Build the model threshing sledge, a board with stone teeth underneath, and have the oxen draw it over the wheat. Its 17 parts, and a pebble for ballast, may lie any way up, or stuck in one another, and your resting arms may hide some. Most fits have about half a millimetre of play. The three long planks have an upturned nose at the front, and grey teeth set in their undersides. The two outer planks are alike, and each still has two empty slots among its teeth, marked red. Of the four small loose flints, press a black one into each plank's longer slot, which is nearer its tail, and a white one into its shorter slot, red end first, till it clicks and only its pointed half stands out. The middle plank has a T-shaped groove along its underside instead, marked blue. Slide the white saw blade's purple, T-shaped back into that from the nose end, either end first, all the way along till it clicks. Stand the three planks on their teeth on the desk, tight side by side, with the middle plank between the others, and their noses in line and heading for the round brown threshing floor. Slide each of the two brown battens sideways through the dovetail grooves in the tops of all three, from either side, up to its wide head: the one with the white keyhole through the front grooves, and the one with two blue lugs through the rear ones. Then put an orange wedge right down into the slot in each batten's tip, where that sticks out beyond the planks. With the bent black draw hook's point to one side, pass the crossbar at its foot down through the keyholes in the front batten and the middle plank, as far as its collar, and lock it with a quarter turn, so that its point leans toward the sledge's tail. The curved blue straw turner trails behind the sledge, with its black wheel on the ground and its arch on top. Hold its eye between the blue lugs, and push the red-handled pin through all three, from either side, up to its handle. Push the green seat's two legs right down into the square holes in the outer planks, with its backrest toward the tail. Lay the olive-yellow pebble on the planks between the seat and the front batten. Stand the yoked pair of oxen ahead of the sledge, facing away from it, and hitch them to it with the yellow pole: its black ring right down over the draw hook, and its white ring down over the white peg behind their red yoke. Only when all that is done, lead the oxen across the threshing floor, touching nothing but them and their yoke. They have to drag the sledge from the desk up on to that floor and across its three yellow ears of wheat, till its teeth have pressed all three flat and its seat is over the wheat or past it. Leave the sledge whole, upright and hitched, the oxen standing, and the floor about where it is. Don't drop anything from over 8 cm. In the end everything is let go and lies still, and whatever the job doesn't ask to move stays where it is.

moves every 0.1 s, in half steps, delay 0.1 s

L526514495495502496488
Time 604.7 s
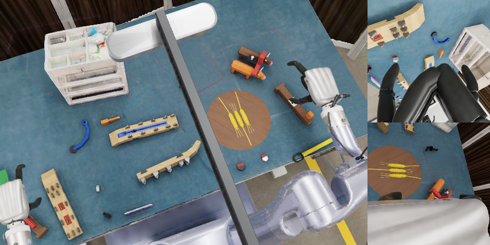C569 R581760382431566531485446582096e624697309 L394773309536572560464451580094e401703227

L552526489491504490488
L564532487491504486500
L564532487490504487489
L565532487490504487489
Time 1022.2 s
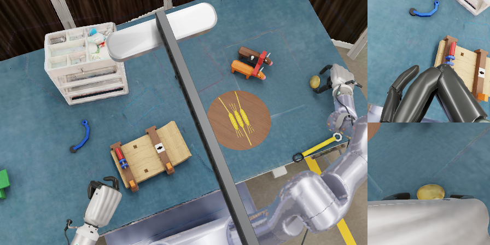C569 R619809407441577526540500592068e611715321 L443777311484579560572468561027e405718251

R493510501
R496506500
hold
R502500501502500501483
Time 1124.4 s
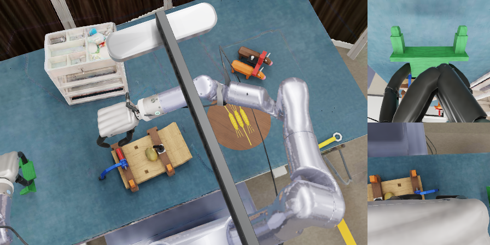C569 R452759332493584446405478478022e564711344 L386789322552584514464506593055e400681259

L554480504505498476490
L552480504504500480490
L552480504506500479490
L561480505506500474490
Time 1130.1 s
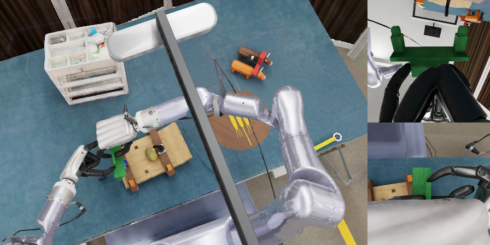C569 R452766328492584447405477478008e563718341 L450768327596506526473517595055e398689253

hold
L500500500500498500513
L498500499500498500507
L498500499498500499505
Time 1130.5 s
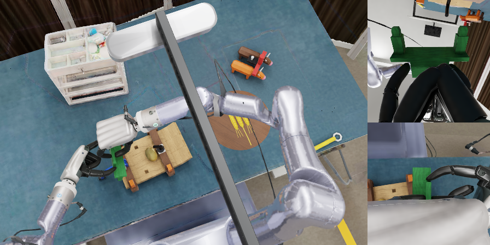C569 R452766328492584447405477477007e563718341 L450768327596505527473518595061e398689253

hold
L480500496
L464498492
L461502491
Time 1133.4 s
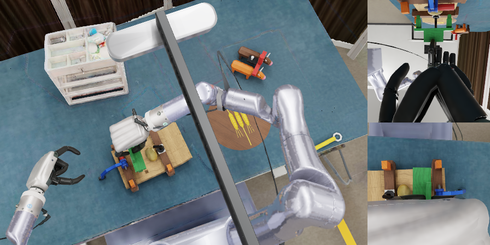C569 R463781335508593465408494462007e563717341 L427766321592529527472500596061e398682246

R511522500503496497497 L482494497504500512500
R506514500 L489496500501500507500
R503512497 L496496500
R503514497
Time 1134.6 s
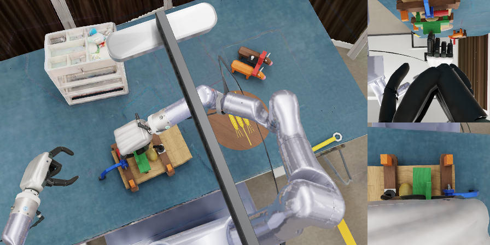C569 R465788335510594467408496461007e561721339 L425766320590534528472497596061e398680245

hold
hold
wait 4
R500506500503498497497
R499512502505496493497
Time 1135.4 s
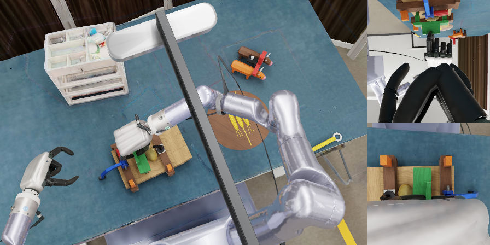C569 R465789335510594467408496460007e561720339 L425766320590534528472497596061e398680245

R499512502502496494497
R501512503
R504512501501498498497
R504512501503496499497
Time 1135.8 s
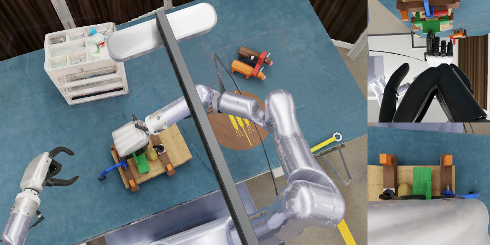C569 R464789335512594467409498459007e559720340 L425766320590534528472497596061e398680245

R504512501
R504514501503502497497
R506514500501506496497
R506514500
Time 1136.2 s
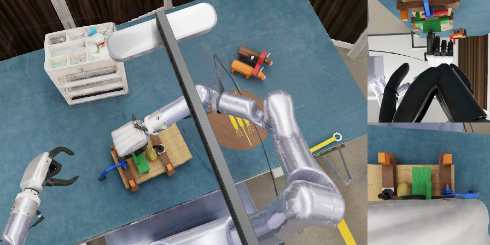C569 R463789335512594468408498460007e558720339 L425766320590534528472497596061e398680245

R508516501
R507516499503496499497
R507516499
R509516499
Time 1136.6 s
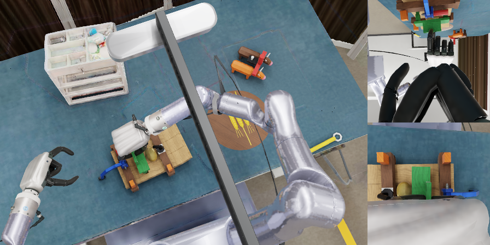C569 R463790335511594468409497460007e559721339 L425766320590534528472497596061e398680245

R509514499
R510514497
R510514497
R510514497
R510514497
R510514497
R510514497
R510514497
R510514497
R510514497
R510514497
R510508497
R510502497
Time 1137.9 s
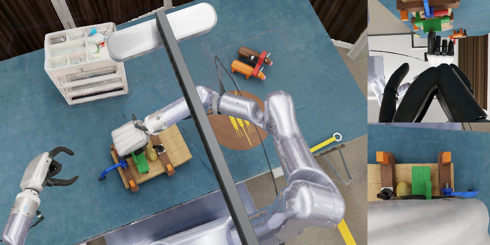C569 R463790335511594468409497460007e559720339 L425766320590534528472497596061e398680245

R512498498
R509494499
R504496501
hold
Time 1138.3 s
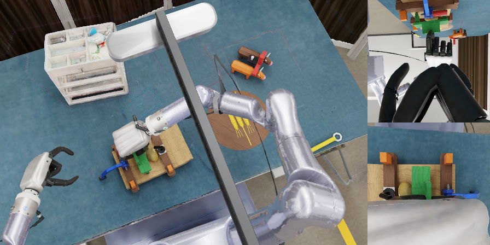C569 R464789335513594469409498459007e560720340 L425766320590534528472497596062e398680245

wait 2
R504502500499498502497
R507504499
R505506498497500501497
R503508499
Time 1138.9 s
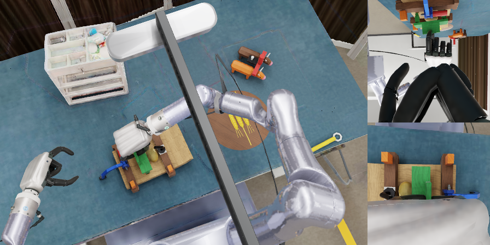C569 R465789335512594469409497458007e560720340 L425766320590534528472497596062e398680245

R503508499
R503508497
R503506497
R503506497
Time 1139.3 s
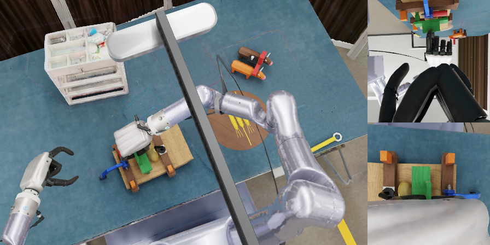C569 R465790335511594468409497458007e560721339 L425766320590534528472497596062e398680245

R503506497
R503504499
R503504499
hold
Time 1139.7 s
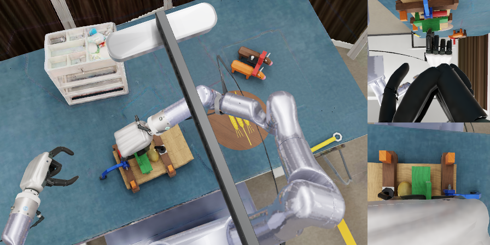C569 R465791335512594468409497458007e560721339 L425766320590534528472497596062e398680245

hold
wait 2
R501504498
R501508498
R501508498
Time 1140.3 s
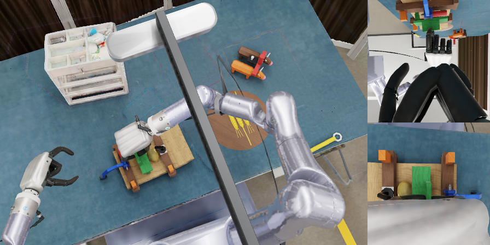C569 R465791335512594468409497458007e560722339 L425766320590534528472497596062e398680245

R501512498
R503512499
R502514501
R503512503
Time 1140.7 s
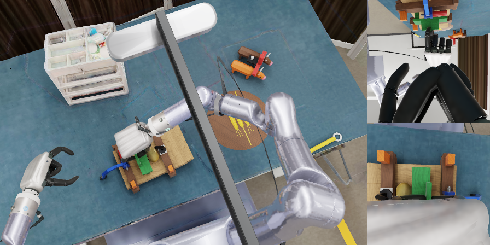C569 R465792334511594468410496457007e559722338 L425766320590534528472497596062e398680245

R502510505
R502510505
R502510505
R502510505
R502510505
R502510505
R502510505
R502510505
R502510505
R502510505
R502510505
R502510505
R504510506
R505510509
R504510510
R506510511
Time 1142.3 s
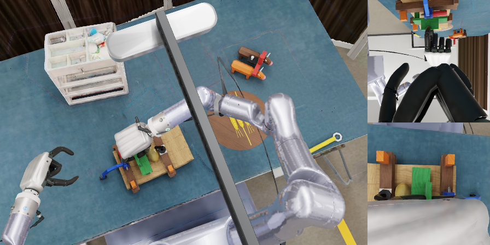C569 R465792334511594467410496457007e559723338 L425766320590534528472497596062e398680245

R506510511
R504510510
R504510510
R504510510
R504510510
R504510510
R504510510
R504510510
R504510510
R504510510
R504510510
R504510510
R504510510
R504506506503502499497
R501500503500500500497
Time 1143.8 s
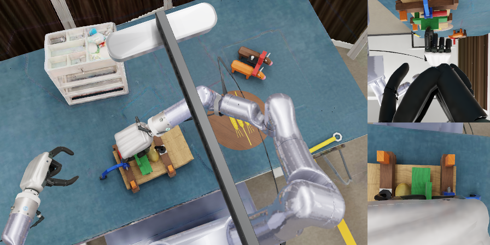C569 R465792334511594467410495457008e559723338 L425766320590534528472497596062e398680245

R501502503500500500514
hold
R501502503501500498510
R499498502
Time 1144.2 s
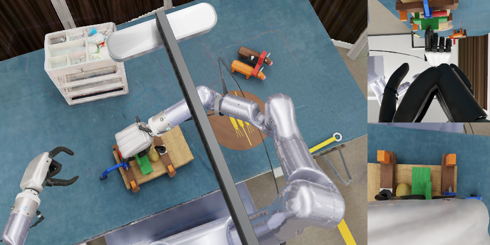C569 R466792334512594467410496457012e559723338 L425766320590534528472497596062e398680245

R497496501502500501511
R499494504502500501511
R499496504500500500507
R499498504
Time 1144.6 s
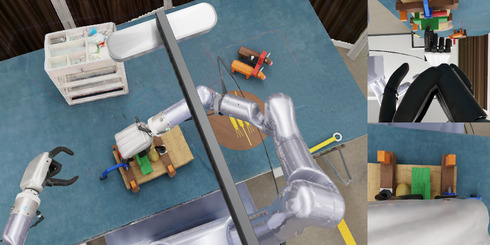C569 R466792334512594467410496457019e559722339 L425766320590534528472497596062e398680245

R496480509
R497464514
R514456529
R535458538
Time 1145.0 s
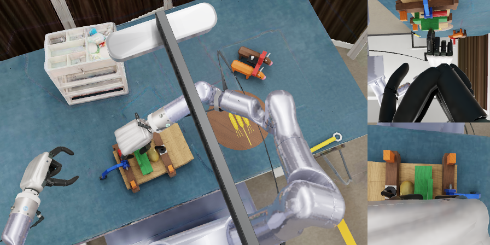C569 R467787337513594467410497456019e560719340 L425766320590534528472497596062e398680245

R541466542
R537472536
R531478530
R517486517
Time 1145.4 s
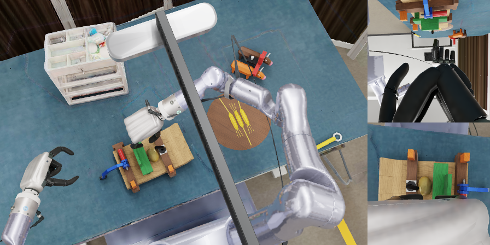C569 R475782344513594467410497456019e565716342 L425766320590534528472497596062e398680245

R514488514
R516486515
R514486519
R511488515
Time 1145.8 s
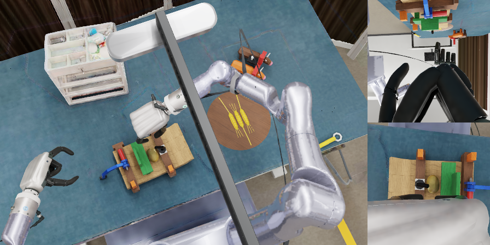C569 R478780347513594467410497456019e567714342 L425766320590534528472497596062e398680245

R508490512
R508490512
R508490512
R508490512
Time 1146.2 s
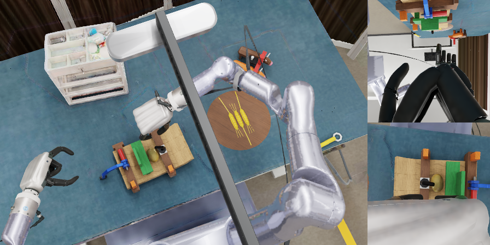C569 R480779348513594467410497456019e568714343 L425766320590534528472497596062e398680245

R505492509
R501494507
R499494504
R499494504
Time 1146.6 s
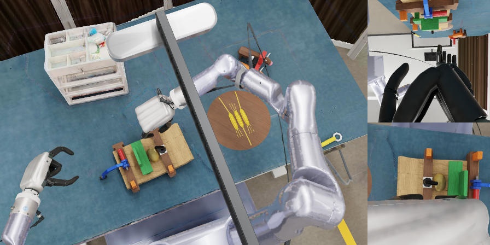C569 R481778349513594467410497456019e569713343 L425766320590534528472497596062e398680245

R497496503
R497496503
R497496501
R497496501
R497496501
R497496503
R497496503
R497496501
R497496501
R497496501
R497496503
R497496503
R472492495513498510500
R446488489527494517500
R439500486530492521500
R441518485530494521500
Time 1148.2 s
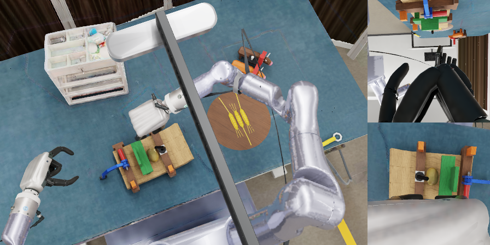C569 R473777348504598483413495451019e569716341 L425766320590534528472497596062e398680245

R447534481527494519500
R450542484526494517500
R467532491517496511500
R478530496510500508500
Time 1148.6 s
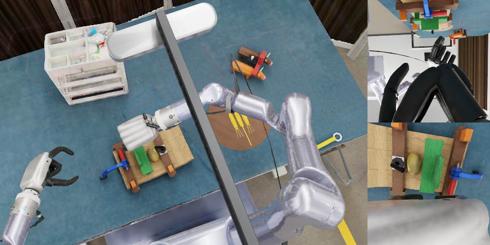C569 R464785343493600501417495445020e568724338 L425766320590534528472497596062e398680245

R484534502507500505500
R488536497505500504500
R490520498
R494516498
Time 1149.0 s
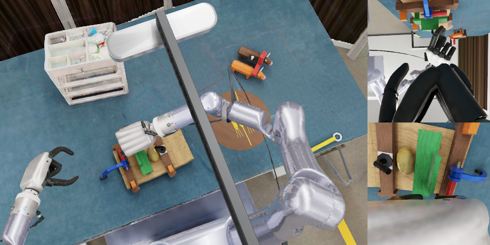C569 R462792343490599505417494445020e565729334 L425766320590534528472497596062e398680245

R497516503
R498516499
R498510499
R497506501
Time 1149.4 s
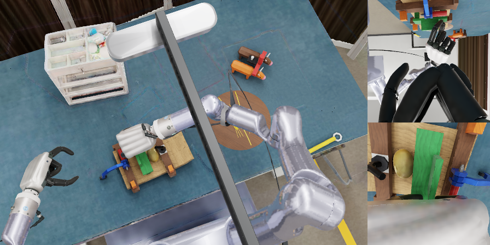C569 R462795344490599505417495445020e564731333 L425766320590534528472497596062e398680245

R497504501
R497504501
R499504502
R501506503
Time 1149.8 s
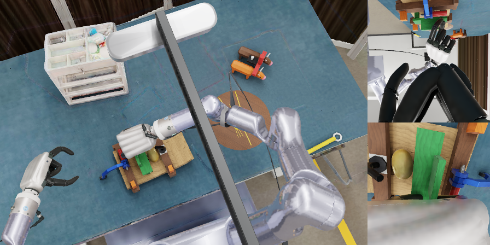C569 R462796344489599505417494445020e563732332 L425766320590534528472497596062e398680245

R502508501
R504510501
R504510501
R504510501
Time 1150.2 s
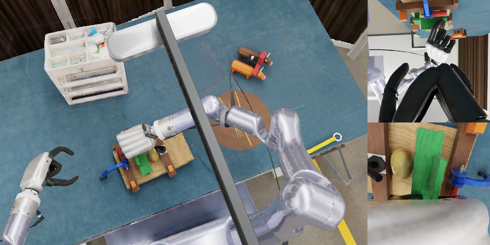C569 R461796344489599505417493445020e563732332 L425766320590534528472497596062e398680245

R504508501e499494504
R504508501e498494506
R506510502
R506510502
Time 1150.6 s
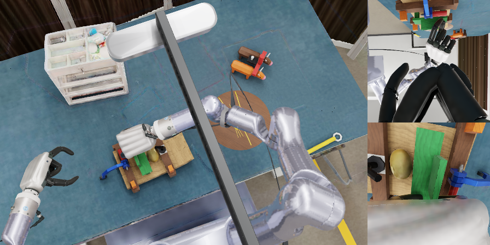C569 R461796344488599504417492445020e563732332 L425766320590534528472497596062e398680245

R506510502
R506510502
R506510502
R506510502
R506510502
R506510502
R506510502
R507510503
R509510506
R510510506
R512510507
R510510506
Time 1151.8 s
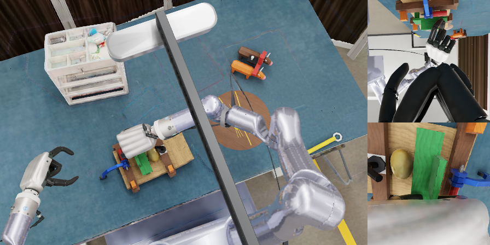C569 R462796344488599504417492445020e563732332 L425766320590534528472497596062e398680245

R509508506
R507508505
R507508503
R507508503
R507510503
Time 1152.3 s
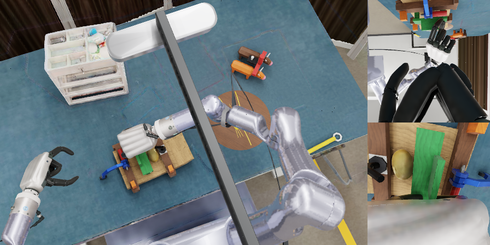C569 R462796344488599504417492445020e563732332 L425766320590534528472497596063e398680245

R506510502
R507508505
R507508505
R507510505
R505510504
R507508505
R507508505
R507508505
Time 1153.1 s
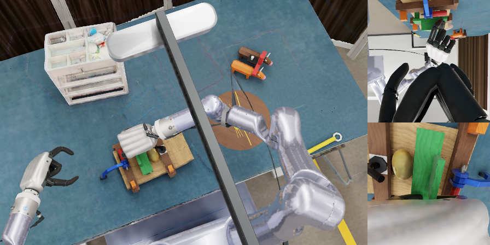C569 R462796344488599504417492445020e564731333 L425766320590534528472497596063e398680245

R501482503
R497454501
R510442523503508499513
R527450545505518498513
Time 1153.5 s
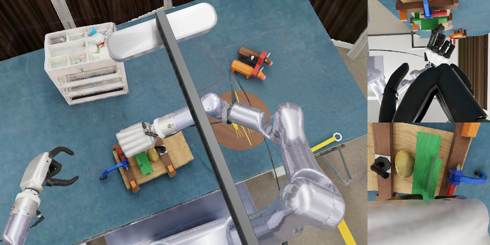C569 R462789344490599503416493447025e568728335 L425766320590534528472497596063e398680245

R542466558506526496513
R543474558503526497509
R537480552503522497506
R540482551506522496500
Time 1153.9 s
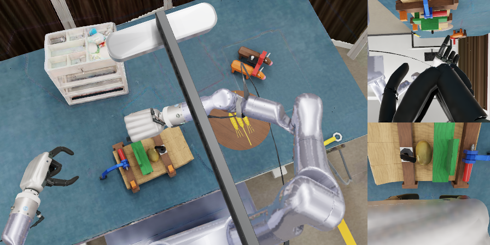C569 R471783355494600507408497462034e577721338 L425766320590534528472497596063e398680245

R546484551508522497500
R552484558510524496500
R532490534506514496500
R534492533510512497500
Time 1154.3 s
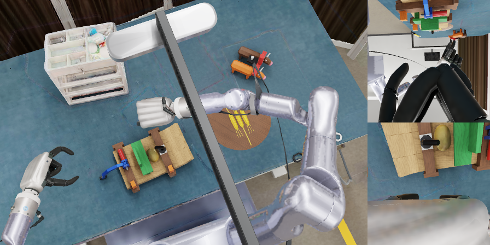C569 R479780364498599512403501475034e585714339 L425766320590534528472497596063e398680245

R547494538512518496500e533476498
R559494552513520494500
R535494536512510496500
R537498530512512496500
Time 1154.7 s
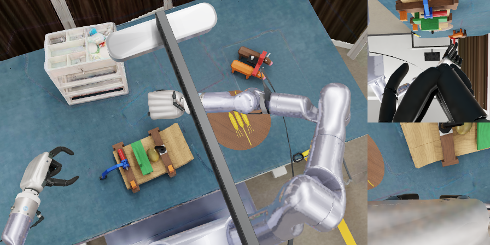C569 R489780371503598519401506486034e590708339 L425766320590534528472497596063e398680245

R549498533515512495500
R560498543517516494500
R538498528512510496500
R537500526512510496500
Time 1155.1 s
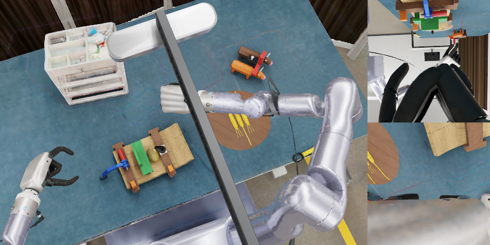C569 R498781377509596528401511495034e593702340 L425766320590534528472497596063e398680245

R547500534514514497500
R561502542515516495500
R537498526510510497500
R540500525510512496500
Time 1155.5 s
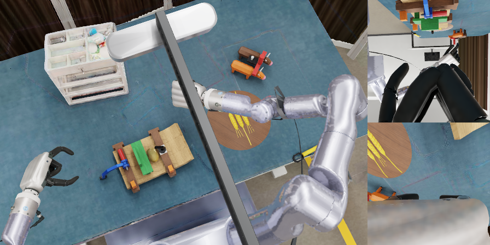C569 R509781384515592537401514505034e594698339 L425766320590534528472497596063e398680245

R551500533515514495500
R561500542517516494500
R539500526510510497500
R539500522509510499500
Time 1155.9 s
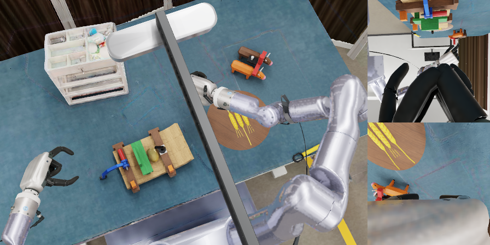C569 R517781390521588543402516514034e596698338 L425766320590534528472497596063e398680245

R555498530516514498500
R564500534519516497500
R539502520512510498500
R542502519511510500500
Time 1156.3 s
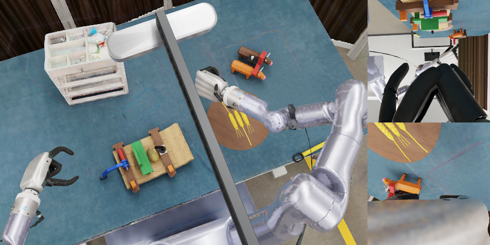C569 R528782395527582550404517524034e600701335 L425766320590534528472497596063e398680245

R555500524516512502500
R568500529519514501500e538538464
R541498516513508501500e526526474
R543496515514508503500
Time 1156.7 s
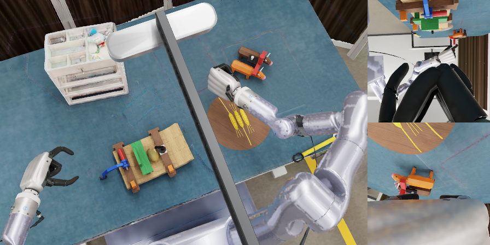C569 R539782400531576557406513533035e606707330 L425766320590534528472497596063e398680245

R556494520519510506500
R566498522520510504500
R542498513512506503500
R535498510510506502500
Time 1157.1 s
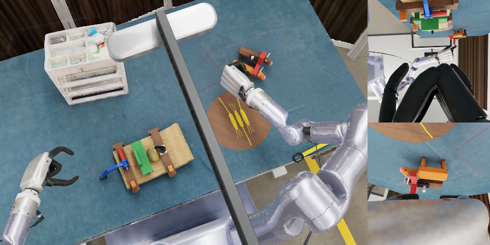C569 R550782404532571563408507539035e609712325 L425766320590534528472497596063e398680245

R532496511511506504500
R533498509510506502500
R526498506510504502500
R519498506507502503500e506516485
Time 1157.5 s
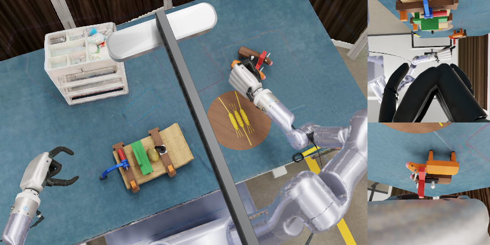C569 R556782405533567566410503543035e610714323 L425766320590534528472497596063e398680245

R516498504506502502500
R515496506
R515496506506502502500
R515496506506504502500
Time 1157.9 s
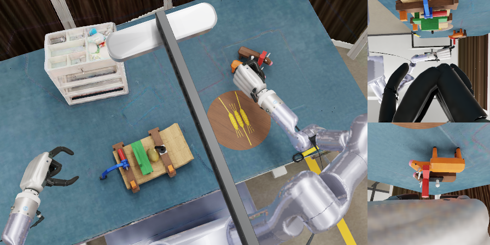C569 R559782406534565568410501544035e610716321 L425766320590534528472497596063e398680245

R512498503504504501500
R508498501
R504496501
hold
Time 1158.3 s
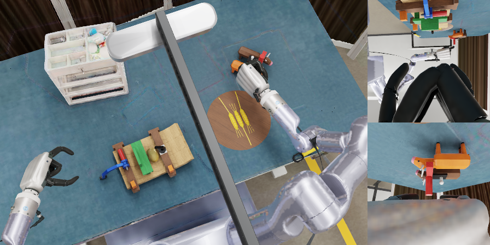C569 R561782407535564568411500545035e610717321 L425766320590534528472497596063e398680245

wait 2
R510506523
R520512542
R520510542
R510512530
